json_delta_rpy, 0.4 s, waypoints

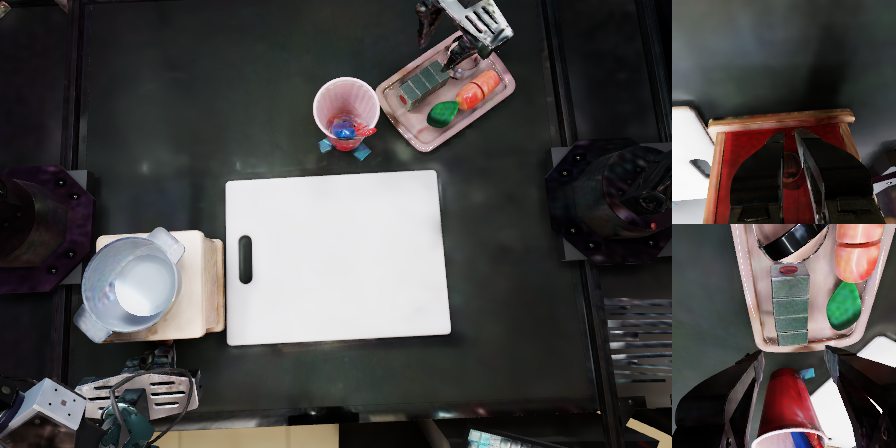R 224 -187 108, -11 13 -99, -84 -55 3, 46. L -202 240 47, 35 3 -94, -3 100 2, 4. Camera -134 -23 712, 17 0 -99, -5 -100 -1

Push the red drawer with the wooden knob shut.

{"right": {"position": {"x": -0.2, "y": 0.1, "z": -0.2}, "grip": 0.75}, "left": {"position": {"x": 1.6, "y": -2.2, "z": 5.4}, "rotation": {"roll": -0.7, "pitch": 0.2, "yaw": -0.1}}}
